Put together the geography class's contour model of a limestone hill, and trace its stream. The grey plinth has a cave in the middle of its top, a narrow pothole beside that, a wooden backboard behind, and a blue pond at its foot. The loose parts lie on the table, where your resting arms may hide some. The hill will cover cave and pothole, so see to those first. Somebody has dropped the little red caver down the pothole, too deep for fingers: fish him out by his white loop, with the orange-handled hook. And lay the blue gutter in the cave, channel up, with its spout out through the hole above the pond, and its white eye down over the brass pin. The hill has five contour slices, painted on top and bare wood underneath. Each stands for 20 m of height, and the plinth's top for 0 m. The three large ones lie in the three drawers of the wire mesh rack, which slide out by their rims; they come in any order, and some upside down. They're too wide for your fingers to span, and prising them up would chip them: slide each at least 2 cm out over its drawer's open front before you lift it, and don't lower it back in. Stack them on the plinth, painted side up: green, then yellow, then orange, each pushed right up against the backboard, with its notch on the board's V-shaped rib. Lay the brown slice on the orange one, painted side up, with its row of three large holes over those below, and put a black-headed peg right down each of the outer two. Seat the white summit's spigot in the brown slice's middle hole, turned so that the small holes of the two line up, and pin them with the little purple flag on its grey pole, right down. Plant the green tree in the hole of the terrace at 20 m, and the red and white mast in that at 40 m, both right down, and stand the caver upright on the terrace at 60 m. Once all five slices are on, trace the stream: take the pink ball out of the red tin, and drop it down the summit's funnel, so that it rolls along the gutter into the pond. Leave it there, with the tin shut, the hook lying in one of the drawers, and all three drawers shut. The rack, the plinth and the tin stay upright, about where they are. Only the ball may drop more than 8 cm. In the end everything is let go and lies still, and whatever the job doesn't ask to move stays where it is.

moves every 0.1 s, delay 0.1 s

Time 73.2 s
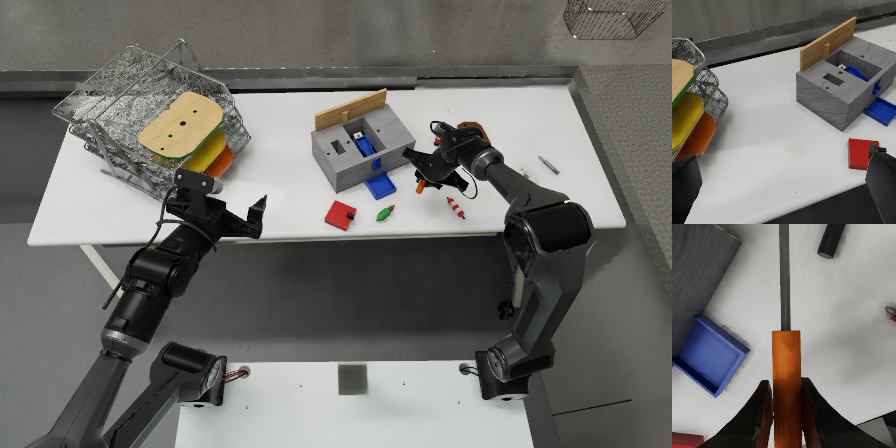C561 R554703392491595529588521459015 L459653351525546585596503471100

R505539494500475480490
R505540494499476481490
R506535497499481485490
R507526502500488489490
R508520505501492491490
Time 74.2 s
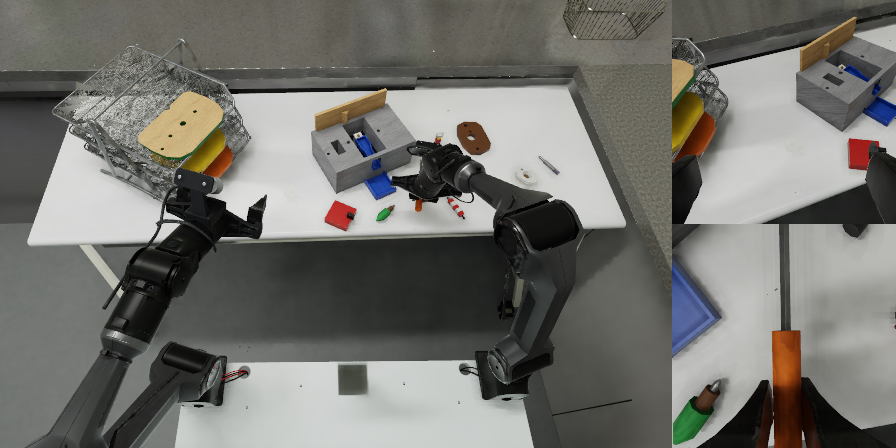C561 R553713387500597526599504485015 L459653351525546585596503471100

R507508503500497496490
R504507503501498497490
R502510502
R502513500
R501512499
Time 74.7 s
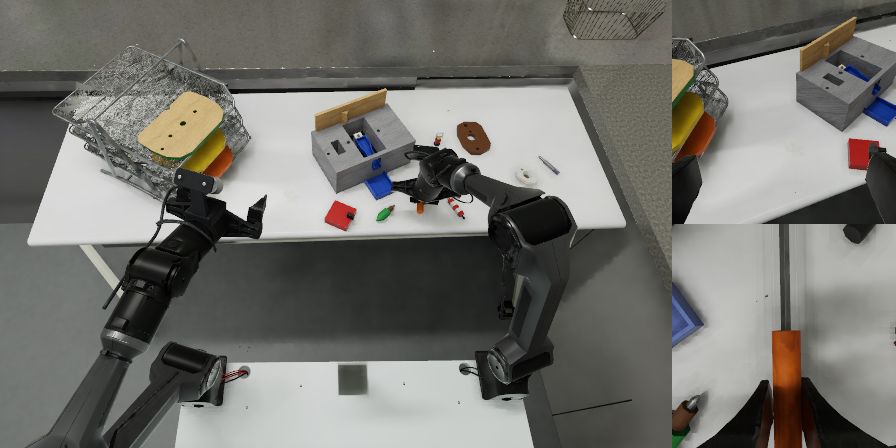C561 R555718389503596527599500489015 L459653351525546585596503471100

R500510500
R500509500
R500509500
R500509500
R500507500
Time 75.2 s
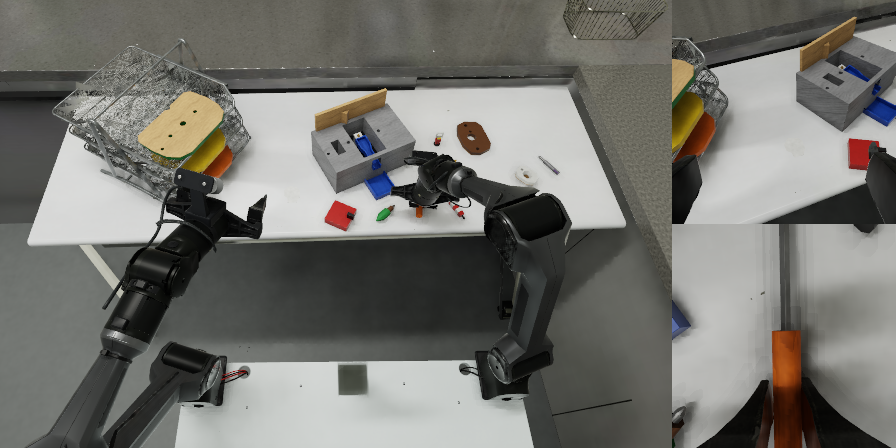C561 R555722389503596527599499489015 L459653351525546585596503471100

R500503499
hold
hold
hold
R500500500500501501520
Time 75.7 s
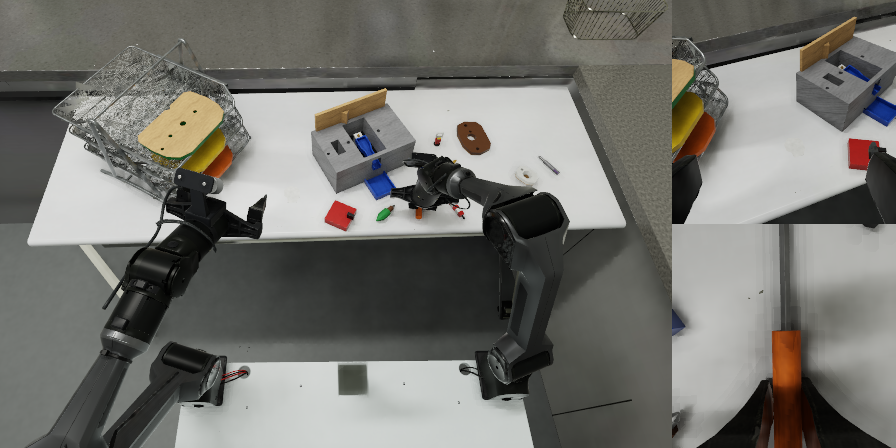C561 R555723388504596527599499489015 L459653351525546585596503471100

R500500500500501501520
R500500500500501500514
hold
hold
hold
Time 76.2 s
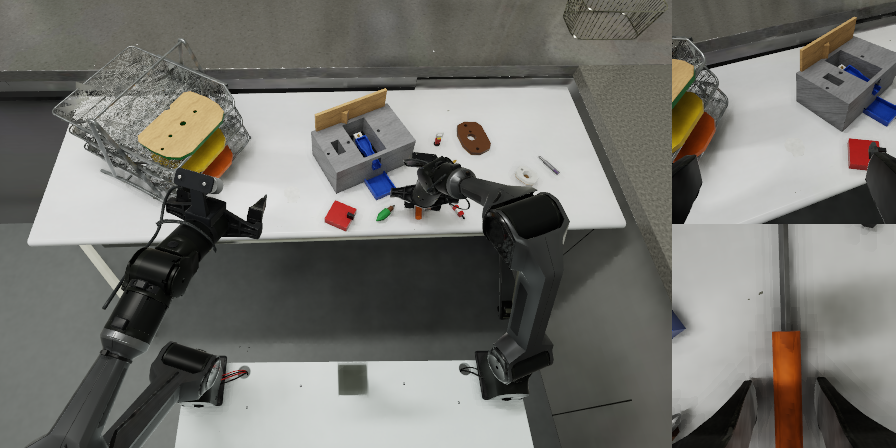C561 R555723389503596527599500488033 L459653351525546585596503471100

hold
R500490498
R500481497
R500464494
R498450493
R497461495
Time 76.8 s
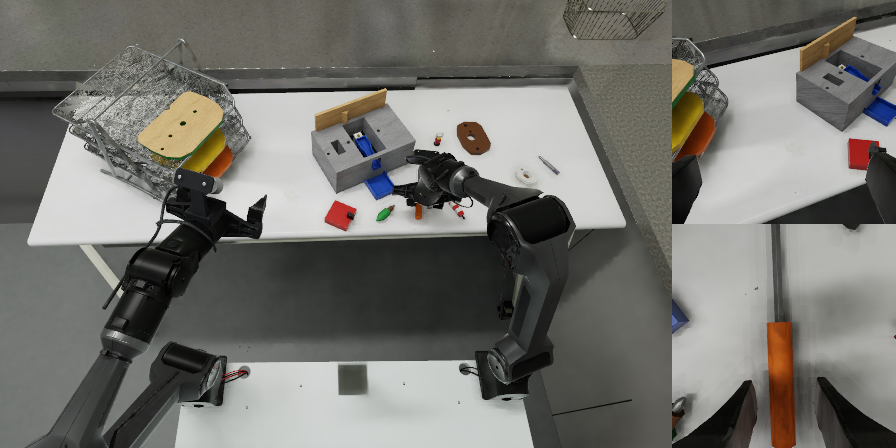C561 R556717387504596526599499487033 L459653351525546585596503471100

R497478497
R498492499
R498496500
R498496501
R498496501
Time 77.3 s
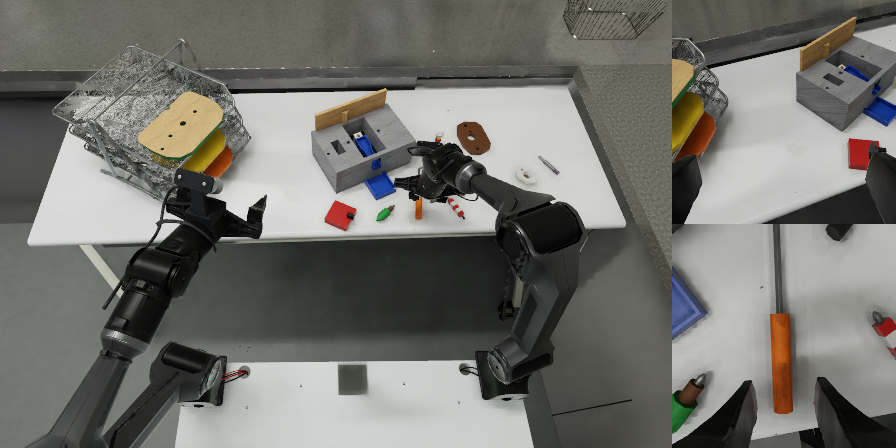C561 R555711386504596526599499487033 L459653351525546585596503471100

R498497501
R499498500
R499498500
hold
hold
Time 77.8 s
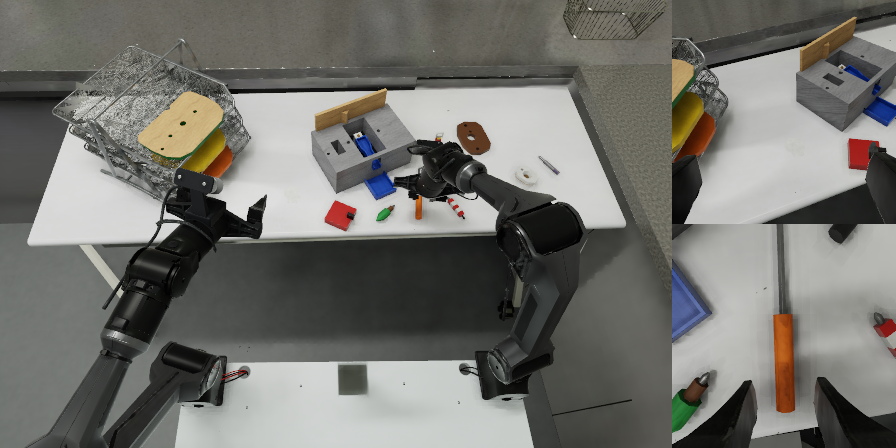C561 R555710386504596527599499488033 L459653351525546585596503471100

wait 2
R503488493505497501500 L498502505499496494492
R505475485511495501500 L496504510498492489492
R505474485512494501500 L495505511498492488500
R506473485513493500500 L495508512498491485492
R507472484514493500500 L495509513498490484492
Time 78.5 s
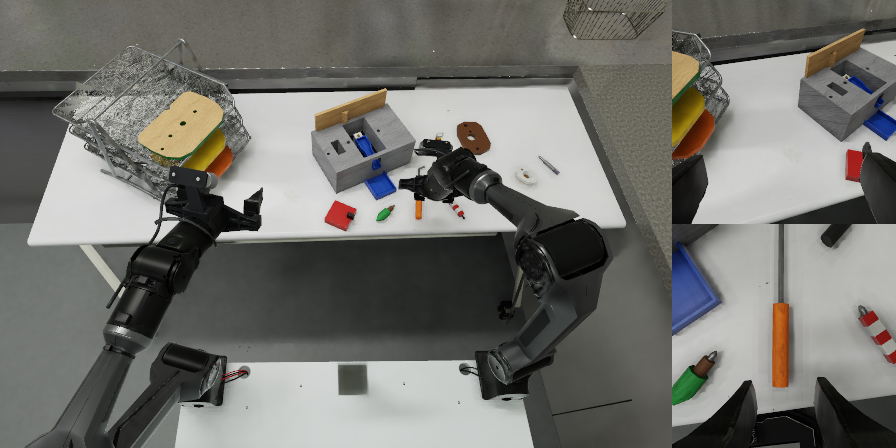C561 R556702382501593536600502492033 L457653353523545586597494477091

R506476486513493500500 L496508511499492486500
R505474487514493500500 L496508512499491485491
R505472486515492499500 L495509513499491484491
R505476488513493499500 L495507511499491485500
R505475488514493499500 L495507512498491484492
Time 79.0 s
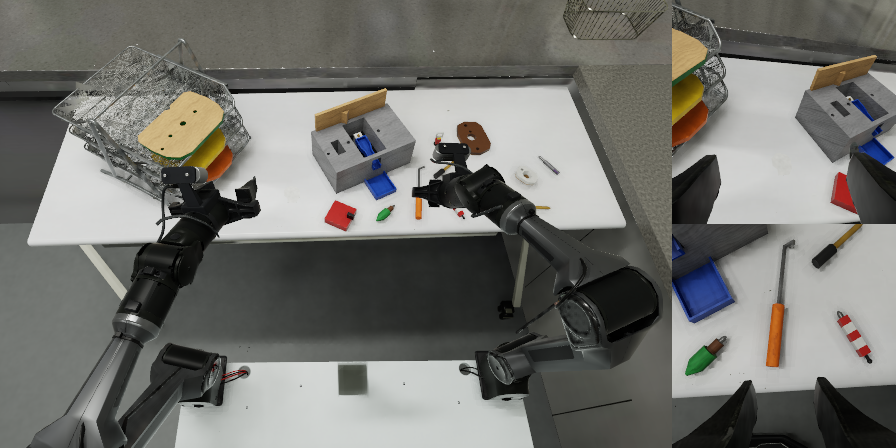C561 R559688374496585552600504501033 L456656358521542588596474489077

R505473487515492500500 L494509513498490483492
R503477490514493500500 L495507511499491485500
R503475491514492500500 L494507511500491485492
R504472490515492500500 L494507512500490483492
R503475492514493499500 L494506511500491485500
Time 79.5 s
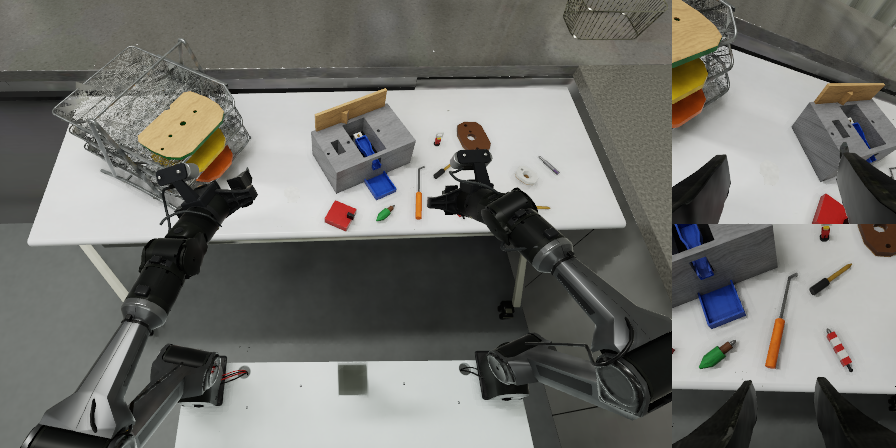C561 R563676366490574567599504510033 L454660364518540590590456502064

R503474492514494500500 L494506511500491485491
R503471491515493501500 L494506512500490484492
R502474493514493500500 L494506511500491485500
R502472493514493501500 L494506511500490485492
R503470492515493501500 L493507512500489485492
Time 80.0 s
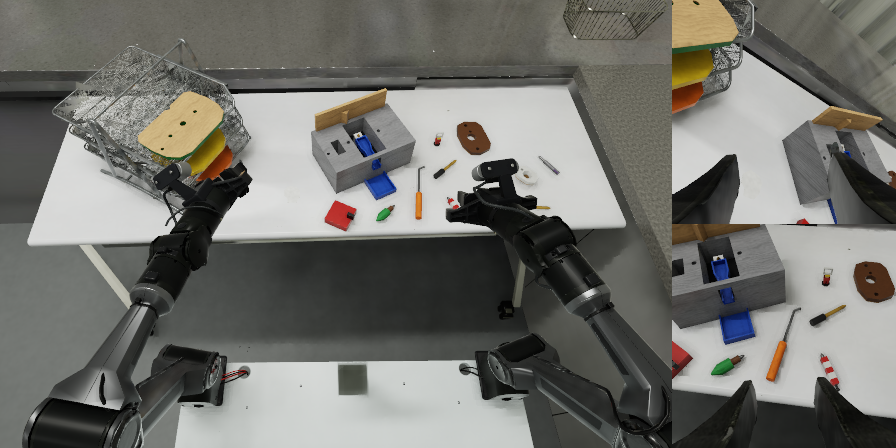C561 R565663358483560578598501520033 L452662369515537592578438513052

R502473495514494501500 L493506510500490487500
R499484503509496501500 L492507512500489485491
R498494509505499501500 L492508514501488483491
R498499513 L492508516502487481489
R498500514 L493508516502486480493
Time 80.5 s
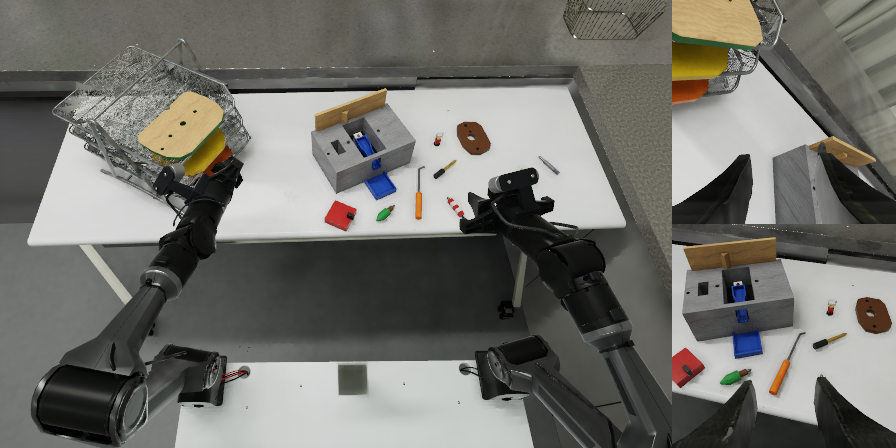C561 R566655353477551583596498528033 L449666375507535593559423524037

R498500514 L493508516503486481500
R498500514 L493507517503485481500
R498499512 L492505518505485481500
R499500509 L493502519506485482500
R499500506 L493500520507485483500
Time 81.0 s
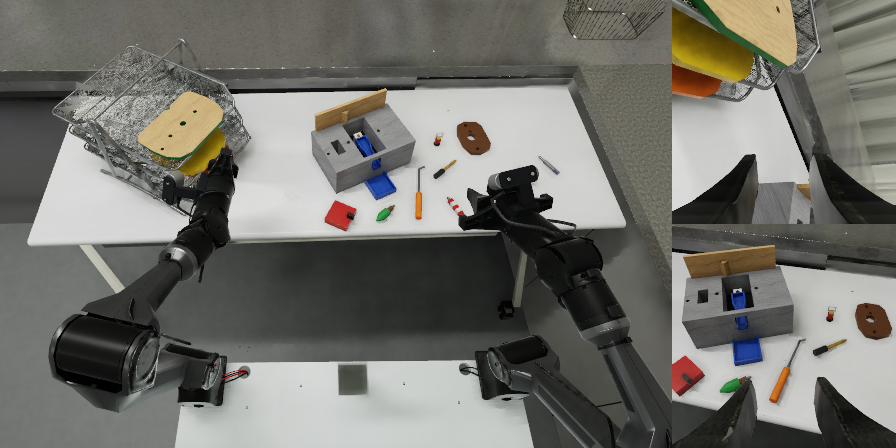C561 R566654355477548584596499527033 L445672383495534594529411534033

R500500503 L494499520508484483500
L493498519509484483500
L493498519509484484500
L494497519510484485500
L494497519511484486500
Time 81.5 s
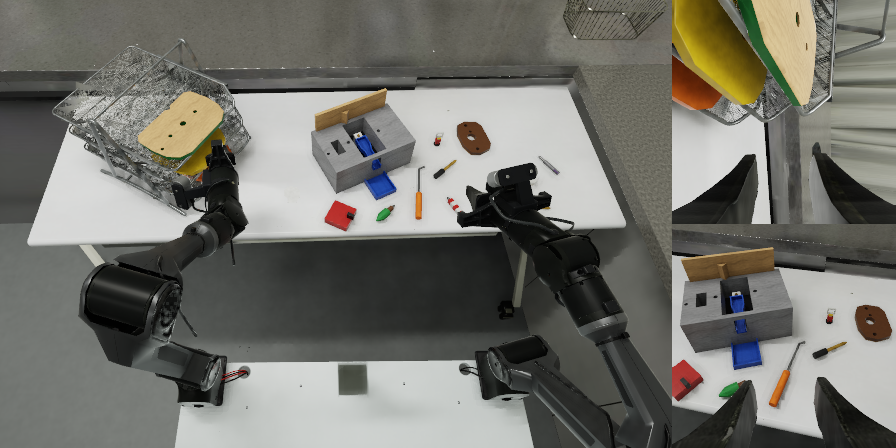C561 R566654356477548585596499526033 L441677392477530593499405531033

L495496519512484486500
L495495519513484487500
L498491512511490491500
L501487505508496496500
L503484500505500499500
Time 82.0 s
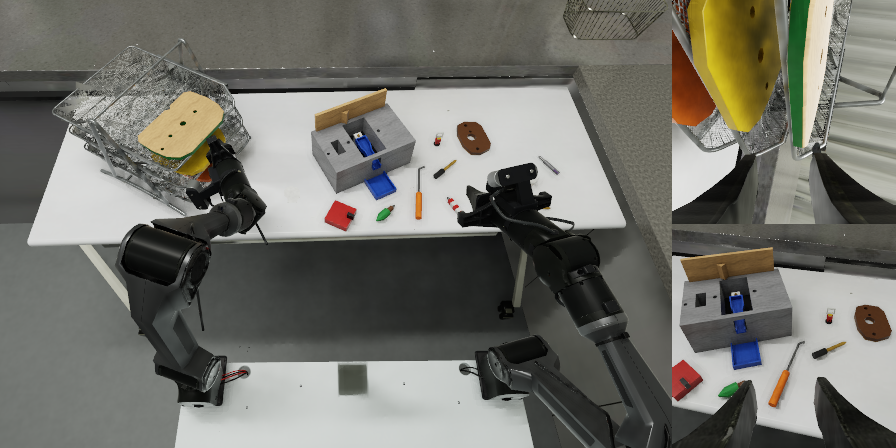C561 R566654356477548585596499526033 L437682399460525588478404517033

L505483500504502500500
L506484500504503501500
L506484500504504501500
L505485500504503501500
L504488500503503501500
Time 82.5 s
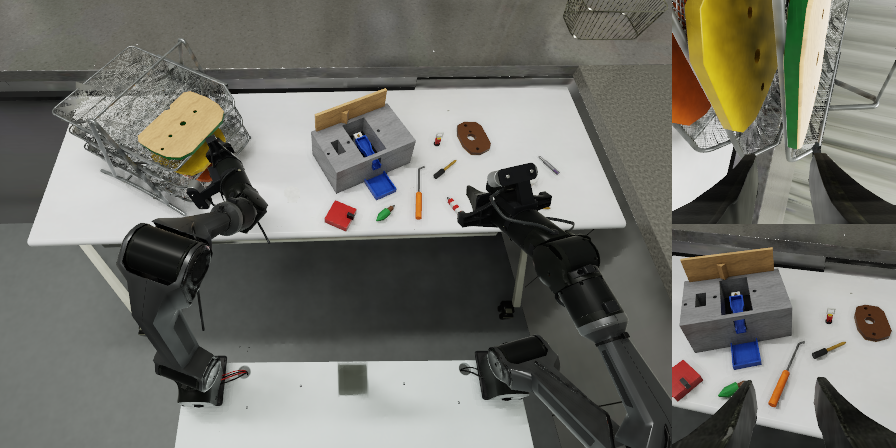C561 R566654356477548585596499526033 L437680400459524588476404515033

L496496501
L490502501
L486507501
L487509500
L489509500
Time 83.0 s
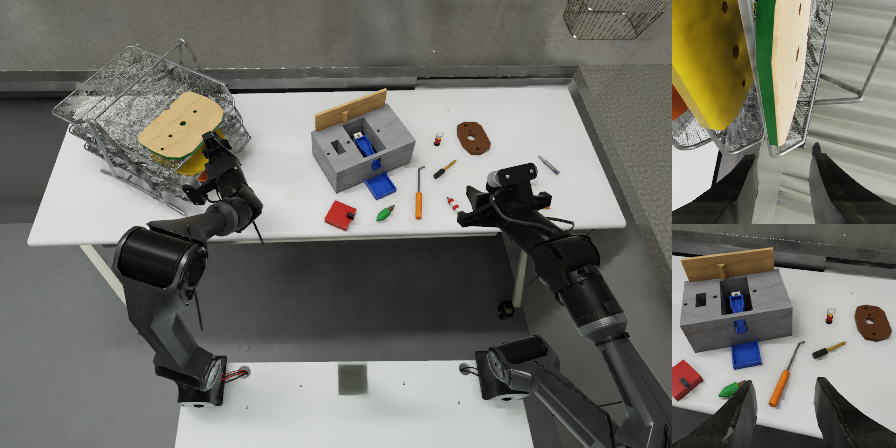C561 R566654356477548585596499526033 L436677401461520590478403512033

L489510500
L489511501
L489512501
L489513500497499500500
L490513500497499500500
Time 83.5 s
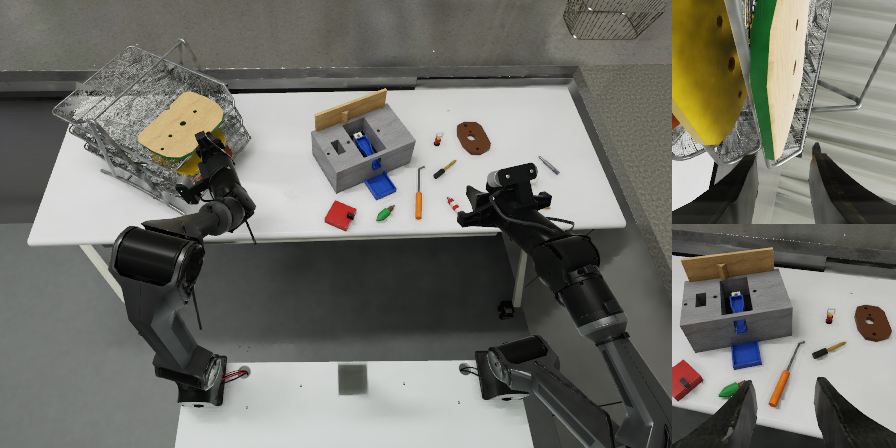C561 R566654356477548585596499526033 L433678401461519590478403511033

L492512499497499500500
L494510499497499499500
L496510499497499499500
L496510499
L496509498
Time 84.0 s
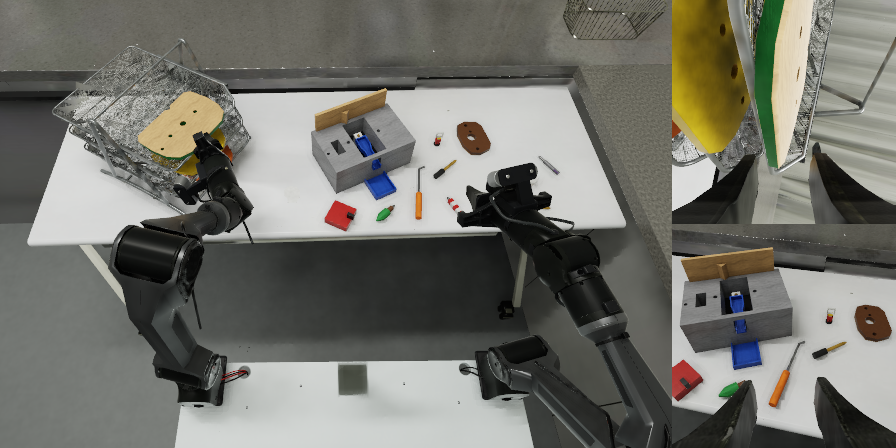C561 R566654356477548585596499526033 L432679401461520590478403512033

L496509498
L496508499
L497506499
L498503499
hold
